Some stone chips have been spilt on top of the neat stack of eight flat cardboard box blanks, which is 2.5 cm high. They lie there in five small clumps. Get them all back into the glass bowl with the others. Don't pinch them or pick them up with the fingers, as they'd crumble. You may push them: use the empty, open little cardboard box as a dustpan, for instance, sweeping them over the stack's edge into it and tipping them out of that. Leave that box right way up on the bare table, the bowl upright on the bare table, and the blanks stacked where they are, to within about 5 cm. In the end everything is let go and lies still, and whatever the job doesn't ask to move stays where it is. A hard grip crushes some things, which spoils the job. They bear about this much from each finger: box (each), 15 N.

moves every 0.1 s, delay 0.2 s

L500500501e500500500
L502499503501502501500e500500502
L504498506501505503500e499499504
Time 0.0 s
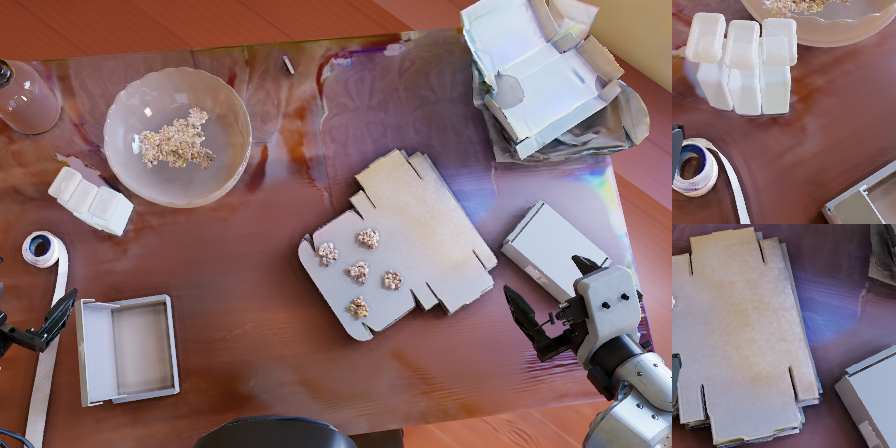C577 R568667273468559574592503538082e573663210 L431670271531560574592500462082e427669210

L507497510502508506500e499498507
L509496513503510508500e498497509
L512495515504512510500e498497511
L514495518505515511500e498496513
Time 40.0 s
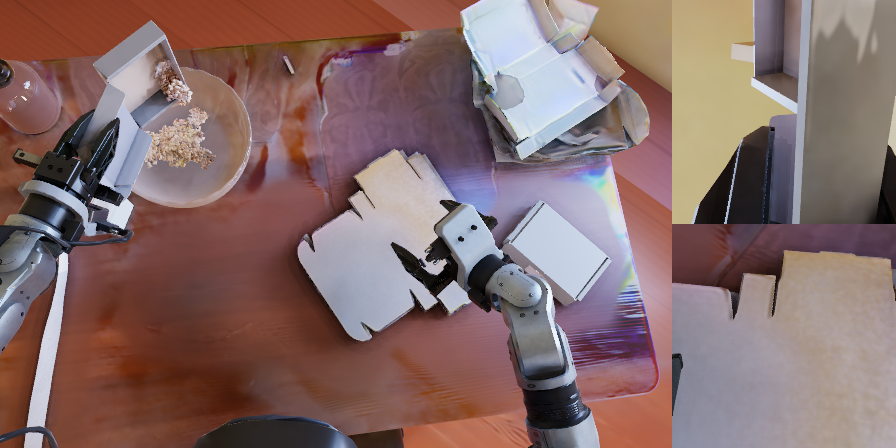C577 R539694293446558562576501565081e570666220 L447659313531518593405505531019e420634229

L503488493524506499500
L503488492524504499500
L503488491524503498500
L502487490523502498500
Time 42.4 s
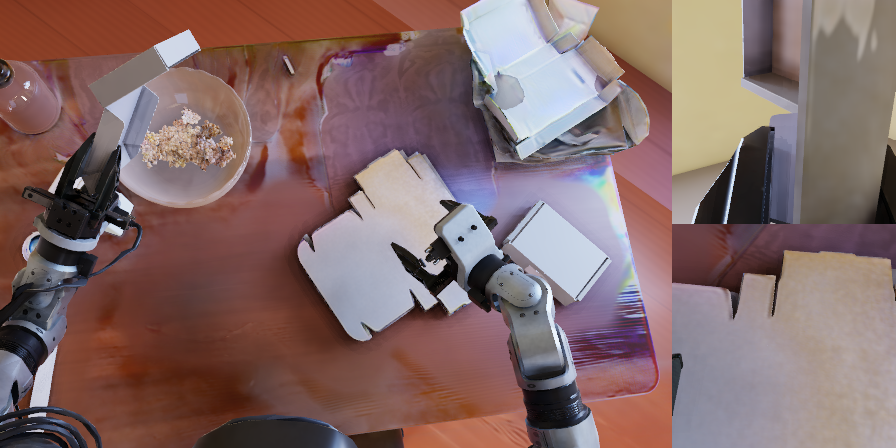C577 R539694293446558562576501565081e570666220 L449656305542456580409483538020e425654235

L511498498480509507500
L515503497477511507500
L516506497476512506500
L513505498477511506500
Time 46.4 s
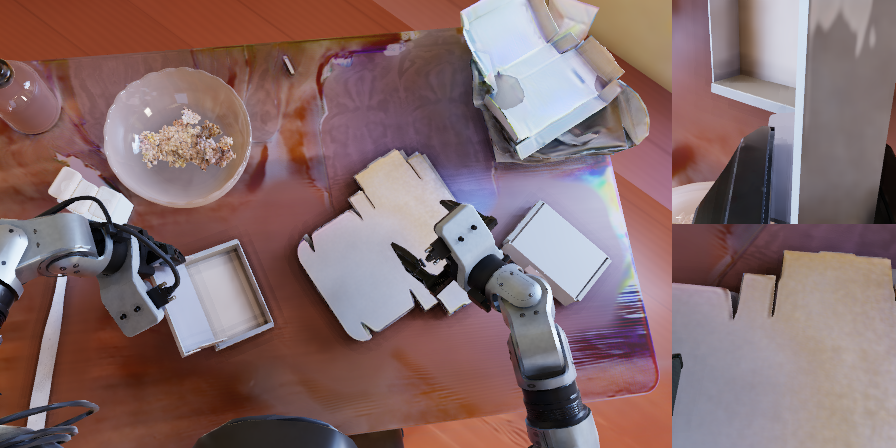C577 R539694293446558562576501565081e570666220 L461696278544590502417541462019e426637242

L501509498494500511500
L499507498495499508500
L499506498496500508500
L501506498495500509500
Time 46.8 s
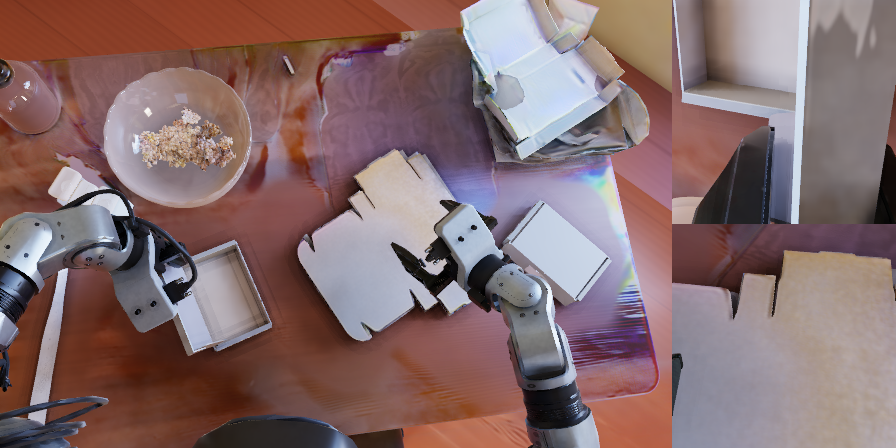C577 R539694293446558562576501565081e570666220 L461699278532595497413528460019e428637245

L502507499494500511500
L501506498495500509500
L499504499497499505500
L498502499
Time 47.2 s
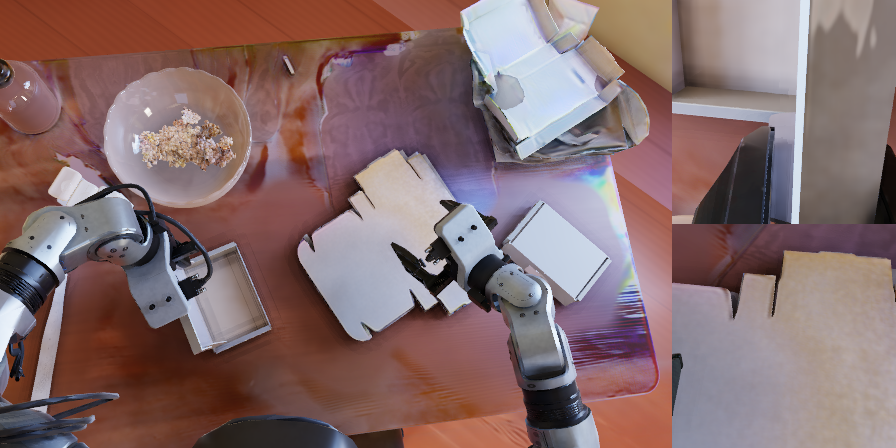C577 R539694293446558562576501565081e570666220 L461701278521597492410516459019e430637248

hold
hold
hold
hold
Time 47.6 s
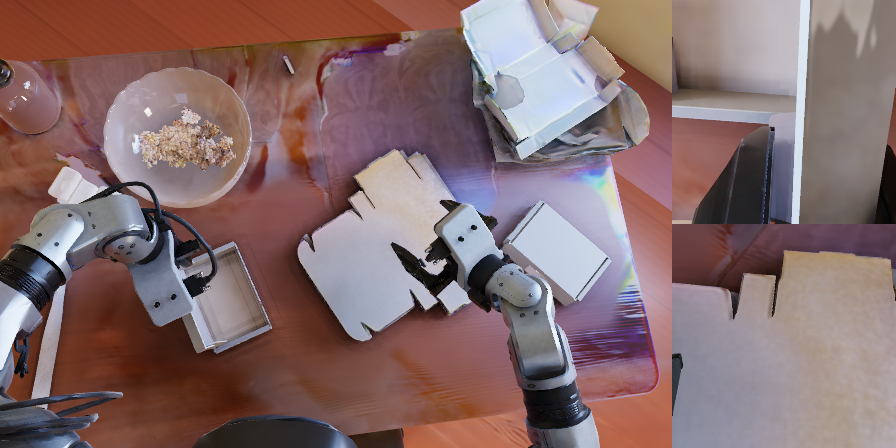C577 R539694293446558562576501565081e570666220 L462701278518598490410512458019e431638249

L499501499500500501534
L499501499500500501534
L501500499500501500522
hold
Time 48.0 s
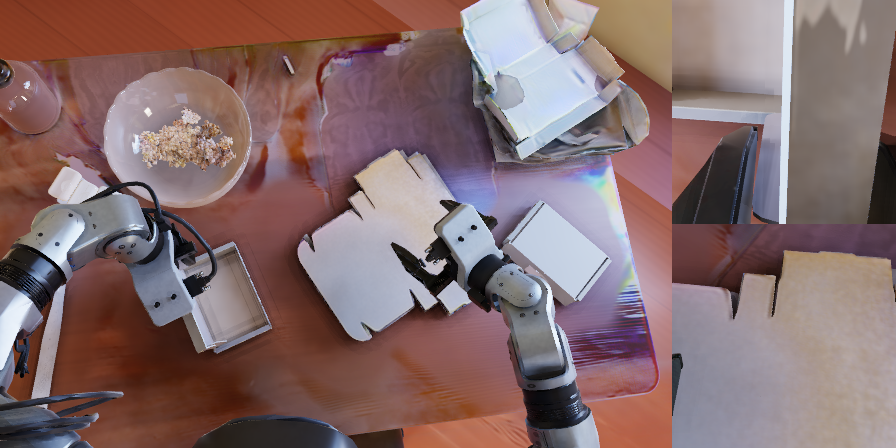C577 R539694293446558562576501565081e570666220 L461702278517598490410511457040e432638249

hold
hold
hold
L497486502500500500510
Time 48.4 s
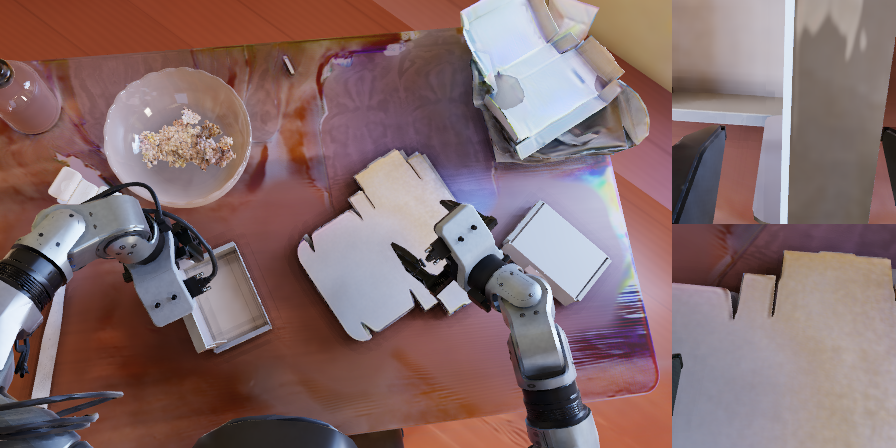C577 R539694293446558562576501565081e570666220 L461702278517598489410511457053e431637249

L495473504500500500510
L495463504500499499515
L496462504500499498510
L492461502502499498512
L490460500505499497507
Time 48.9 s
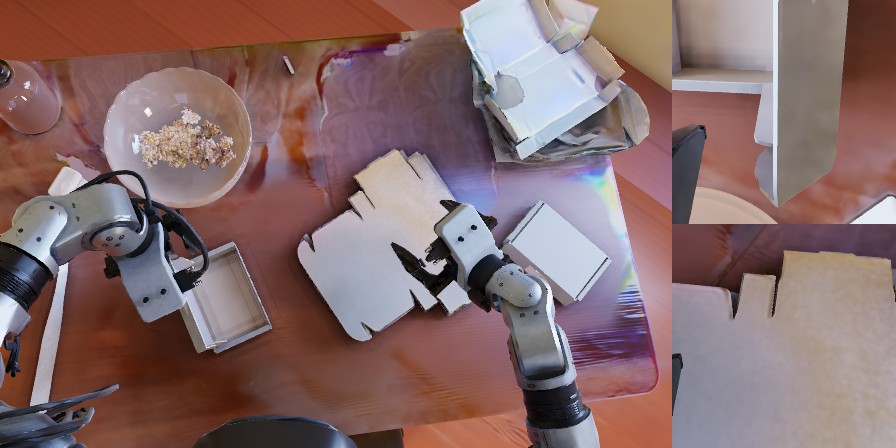C577 R539694293446558562576501565081e570666220 L459693279515598490410510458069e430634247

L485459497510499497507
L484459494514500497500
L490474495510500498500
L499489497505502499500
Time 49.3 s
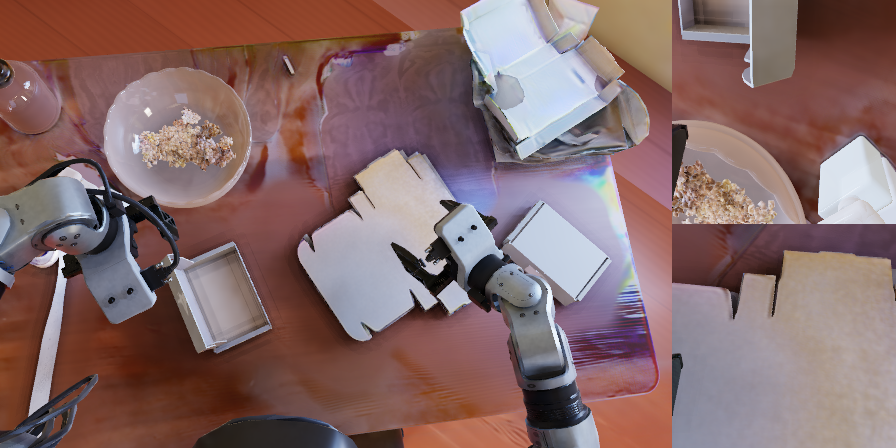C577 R539694293446558562576501565081e570666220 L454681279517599497411514457079e427629242

L502499500
L501499501
L501499501
L501499501
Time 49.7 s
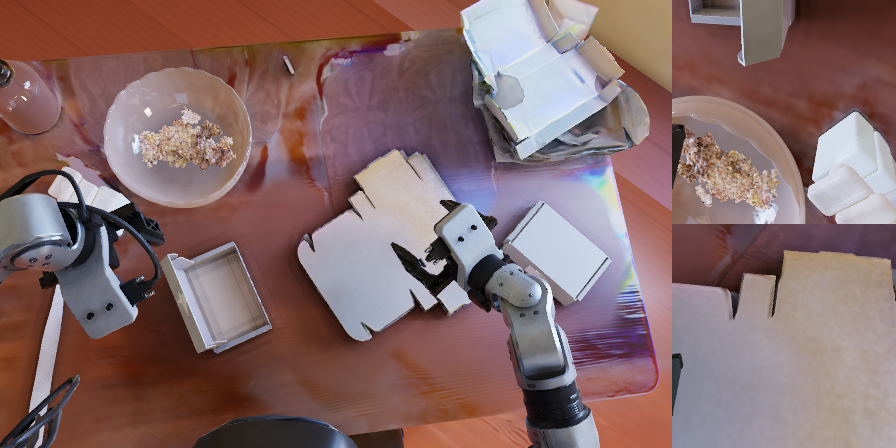C577 R539694293446558562576501565081e570666220 L452674277518598505411518458081e424627236

hold
hold
hold
hold
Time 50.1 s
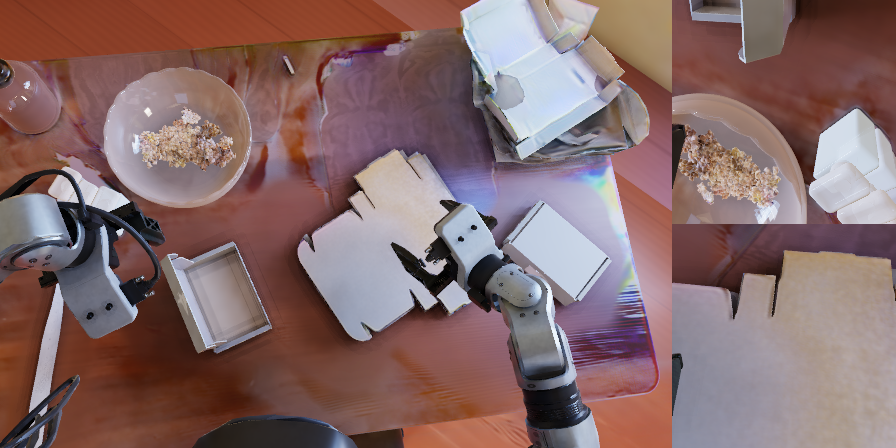C577 R539694293446558562576501565081e570666220 L452674278518598505411519459081e424627236

hold
hold
hold
hold
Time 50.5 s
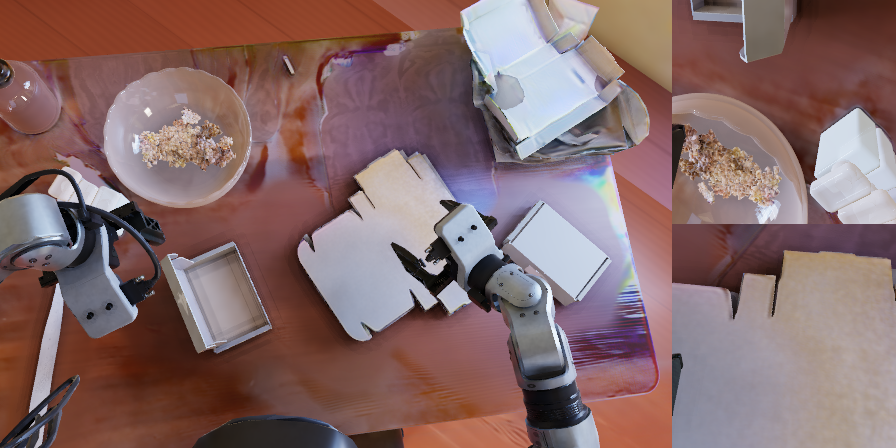C577 R539694293446558562576501565081e570666220 L452674278518598505411519459081e424627236

hold
hold
hold
hold
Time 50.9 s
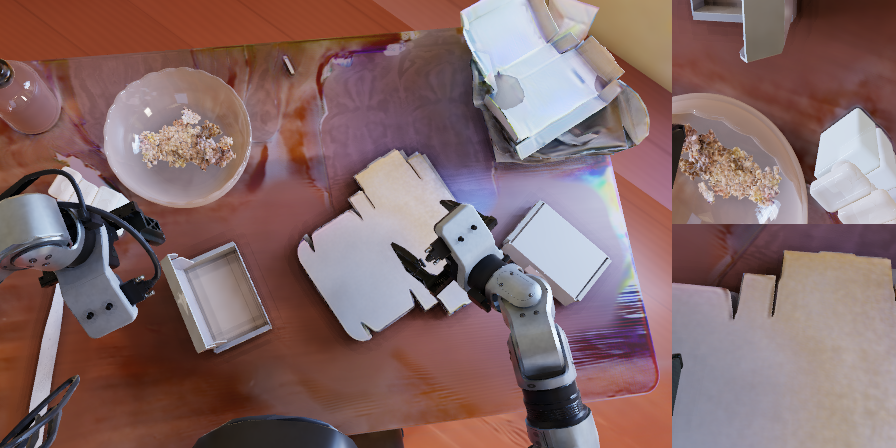C577 R539694293446558562576501565081e570666220 L452674278518598505411519459081e424627236

hold
hold
hold
hold
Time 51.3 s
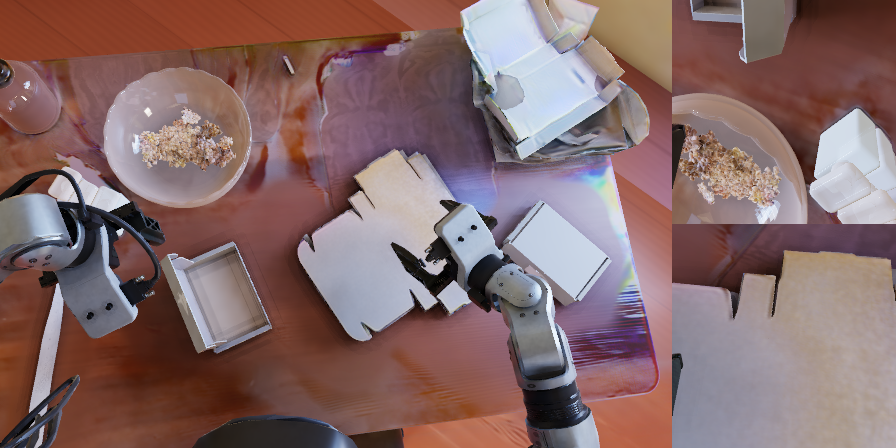C577 R539694293446558562576501565081e570666220 L452674278518598505411519459081e424627236

done
